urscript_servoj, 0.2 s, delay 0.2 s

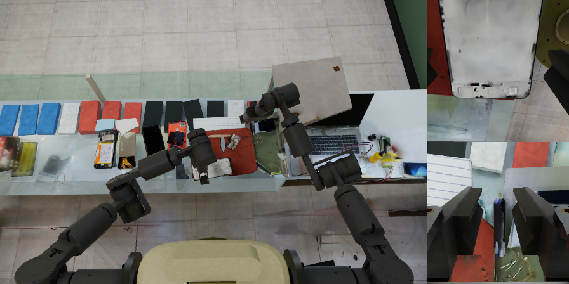R joints -31 95 65 -47 16 88 13, 622 -161 43, 28 5 -96, 15 -99 0, 25. L joints -136 -113 155 -65 -34 102 10, 418 38 22, 0 -2 -100, -99 -15 0, 78. Camera 27 -2 1254, 38 0 -92, -1 -100 0
servoj([-0.5354, 1.6525, 1.1398, -0.8273, 0.2739, 1.5370, 0.2264]) # right
rq_move(173) # right
servoj([-2.3740, -1.9687, 2.7106, -1.1339, -0.5907, 1.7765, 0.1805]) # left
rq_move(0) # left

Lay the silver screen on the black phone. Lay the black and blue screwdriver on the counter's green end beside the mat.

servoj([-0.5671, 1.6443, 1.1324, -0.8299, 0.2746, 1.5061, 0.2259]) # right
rq_move(167) # right
servoj([-2.3474, -1.9542, 2.7193, -1.1353, -0.5753, 1.7502, 0.1775]) # left
